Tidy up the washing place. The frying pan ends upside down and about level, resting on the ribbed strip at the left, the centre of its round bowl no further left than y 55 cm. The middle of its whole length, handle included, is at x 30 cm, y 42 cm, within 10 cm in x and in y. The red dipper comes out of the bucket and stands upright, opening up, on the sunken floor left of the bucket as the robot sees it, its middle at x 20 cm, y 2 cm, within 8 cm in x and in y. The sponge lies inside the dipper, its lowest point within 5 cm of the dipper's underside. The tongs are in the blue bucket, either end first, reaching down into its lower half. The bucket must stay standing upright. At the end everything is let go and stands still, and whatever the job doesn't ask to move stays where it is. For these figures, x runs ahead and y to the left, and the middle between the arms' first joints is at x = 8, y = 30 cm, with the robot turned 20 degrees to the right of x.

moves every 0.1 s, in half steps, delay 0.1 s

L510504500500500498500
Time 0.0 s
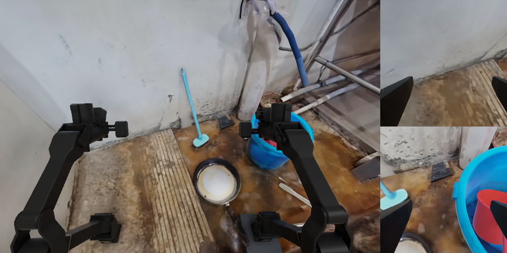C549 R570634369496565576600501505087 L415632366498564577600500503087

L521506502497502495500
L545514501494504489500
L562520502491506486500
L591528494486508480500
L607534486481508477500
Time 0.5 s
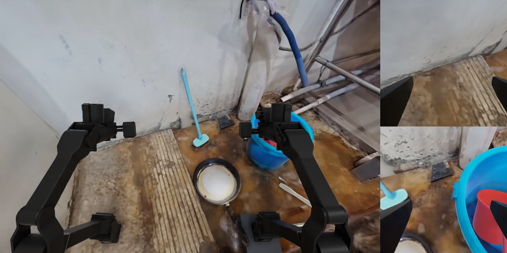C549 R570634369496565576600501505087 L427637366507568573600492498087

L622538475477508478500
L622538469477508478500
L620538457476508482500
L618538449474506485500
L614538440475506487500
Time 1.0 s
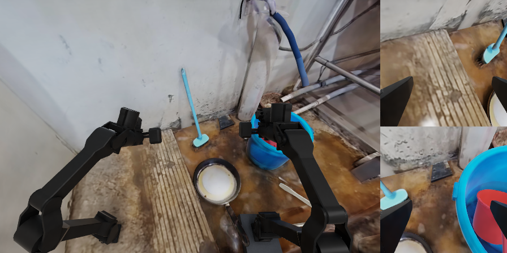C549 R570634369496565576600501505087 L458647357523579556597475495087

L612534436477504488500
L608534431478502490500
L606534427478502492500
L604532422478500492500
L602530420480500494500
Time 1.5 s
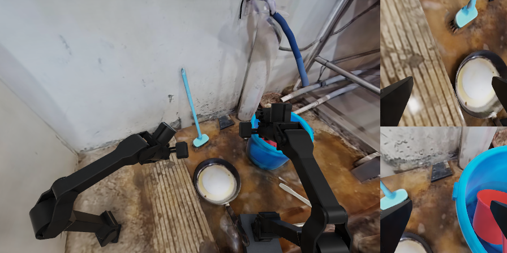C549 R570634369496565576600501505087 L485655340531587540595467498087

L599530416482498493495
L597530415482498493495
L594532411485496495495
L591532408487496495500
L589532406486494493494
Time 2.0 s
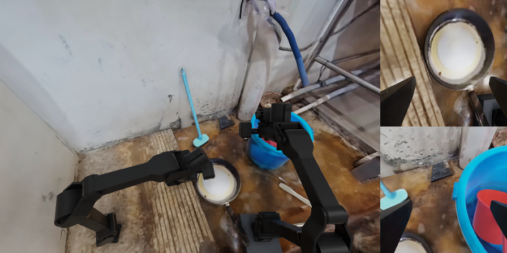C549 R570634369496565576600501505087 L509664318533590529593464506074

L587532405486494493500
L580534400487494495495
L575536397487494495500
L564536395489494494500
L556536397489494494500
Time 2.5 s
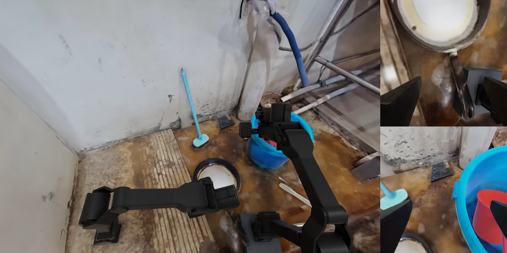C549 R570634369496565576600501505087 L528673293536591521591461514070

L543530412491494496500
L532524426493496495500
L519516453495496497496
L512510469
L506504489
